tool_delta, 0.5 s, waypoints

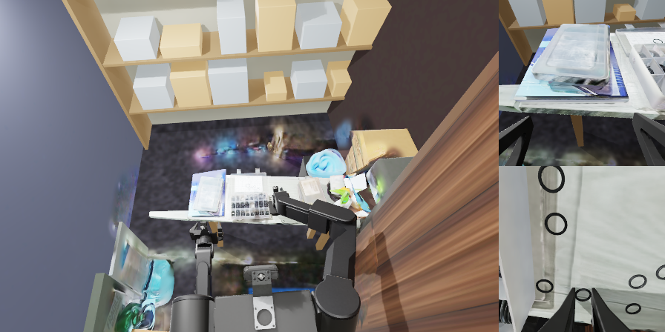R 107 1323 584, -1 100 0, 99 1 15, 15. L -234 1275 509, -5 39 92, 100 1 5, 99. Camera 1335, -2 83 55, 100 3 0

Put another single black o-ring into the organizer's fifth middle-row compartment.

R532452448499500501495
